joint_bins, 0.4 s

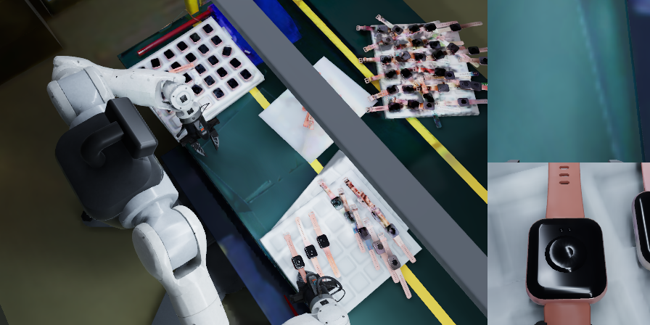R joints -114 -23 92 -70 15 -23 67, 247 -446 44, 14 56 -82, 97 -25 0, 17. L joints 99 -39 -61 -122 9 30 -57, 225 79 81, 1 -56 -83, -100 -1 0, 38. Camera 90 -350 1278, 16 26 -95, 83 -56 -1

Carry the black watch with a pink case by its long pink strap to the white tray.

127 128 128 127 126 129 125 0 128 128 128 128 128 128 128 128
